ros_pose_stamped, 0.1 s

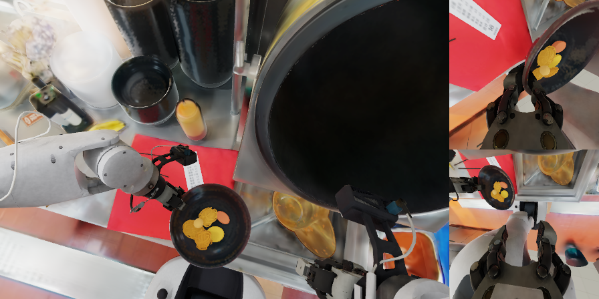R 243 -139 444, 9 21 -97, -1 -98 -21, 62. L 295 141 206, -12 -45 -89, -30 -83 46, 6. Camera 256 17 872, 30 9 -95, 27 -96 0
right_pose: {position: {x: 0.2428, y: -0.1387, z: 0.4439}, orientation: {x: -0.993, y: 0.010, z: -0.044, w: 0.105}}
right_gripper: {position: 0.0619}
left_pose: {position: {x: 0.2952, y: 0.1414, z: 0.2056}, orientation: {x: 0.957, y: -0.164, z: -0.022, w: 0.237}}
left_gripper: {position: 0.0057}

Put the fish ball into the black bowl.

right_pose: {position: {x: 0.2426, y: -0.1385, z: 0.4439}, orientation: {x: -0.994, y: 0.010, z: -0.043, w: 0.104}}
left_pose: {position: {x: 0.3128, y: 0.1713, z: 0.1466}, orientation: {x: 0.944, y: -0.244, z: -0.052, w: 0.218}}
left_gripper: {position: 0.0000}
